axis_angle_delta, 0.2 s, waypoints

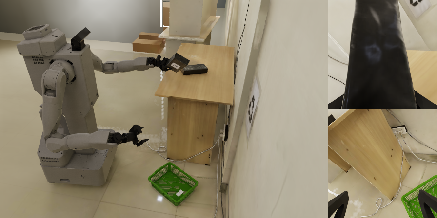R 544 -243 635, 73 63 -25, 46 -73 -51, 89. L 687 359 863, 83 -55 12, -37 -70 -60, 48. Base. Head 0 44. Camera 781 -1499 1707, -7 82 -56, 100 9 0

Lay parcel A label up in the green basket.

right position: -0.8 1.4 2.3; rotation: 0.90 -0.13 0.43 7.9
left position: -2.3 -4.3 -0.6; rotation: -0.82 0.44 -0.36 13.0; gripper: 0.6
base: 0.0 0.0 0.0
